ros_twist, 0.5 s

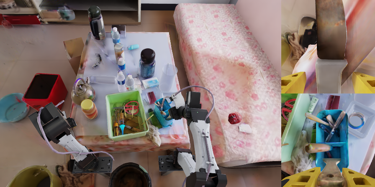R 245 -213 235, 53 24 -82, 40 -91 -1, 24. L 228 436 12, 6 4 -100, 52 -86 0, 56. Camera -134 -1 998, 54 -3 -84, -2 -100 2

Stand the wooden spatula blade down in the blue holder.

right_twist: {linear: {x: 0.000, y: 0.002, z: -0.031}, angular: {x: 0.01, y: 0.00, z: 0.01}}
right_gripper: {position: 0.000}
left_twist: {linear: {x: 0.000, y: 0.000, z: 0.000}, angular: {x: 0.00, y: 0.00, z: 0.00}}
left_gripper: {position: 0.056}
